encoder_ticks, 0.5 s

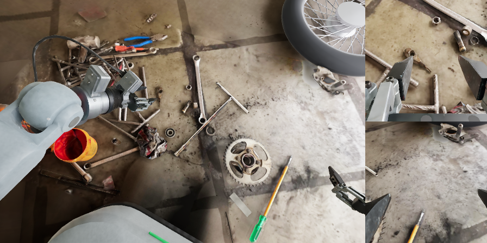R joints -96 58 39 107 24 -19 -16, 408 -318 216, 78 23 -59, 28 -96 -1, 101. L joints 92 -62 -36 -108 -11 34 19, 381 285 166, 64 -21 -74, -34 -94 -3, 55. Camera 192 64 704, 27 14 -95, 45 -89 0
960,2712,2493,3261,2324,1829,1863,101,3099,1340,1640,814,1920,2437,2268,55

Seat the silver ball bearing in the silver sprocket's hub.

960,2712,2493,3261,2324,1829,1863,101,3018,1459,1860,819,1773,2543,2091,54
